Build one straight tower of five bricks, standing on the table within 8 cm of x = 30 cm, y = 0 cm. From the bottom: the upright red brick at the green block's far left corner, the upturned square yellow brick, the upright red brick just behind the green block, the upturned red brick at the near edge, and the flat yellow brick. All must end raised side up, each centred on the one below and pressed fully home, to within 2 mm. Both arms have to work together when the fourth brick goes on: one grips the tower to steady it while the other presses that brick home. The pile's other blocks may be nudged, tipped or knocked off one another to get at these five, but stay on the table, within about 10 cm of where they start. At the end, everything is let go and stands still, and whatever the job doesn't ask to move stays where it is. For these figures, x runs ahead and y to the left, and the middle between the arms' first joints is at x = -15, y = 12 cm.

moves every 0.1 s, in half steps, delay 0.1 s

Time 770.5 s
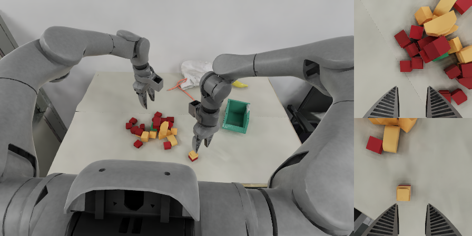C547 R534686375500600499583500555051e592567337 L470681439504599513448514416051e441558356

R564464495500492500500
R566464497502492500500
R564468497502494500500
R564468497500494500500
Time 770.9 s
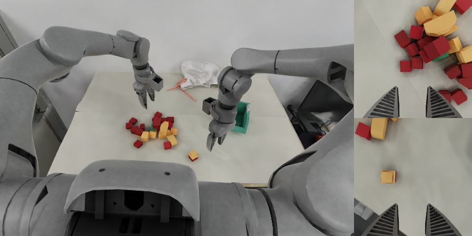C547 R548680374500600499580500559051e601567330 L470681439504599513448514416051e441558356

R564470497500494500500
R560474495500494500500
R540480494e517478473
R552466494500492502500e520472465
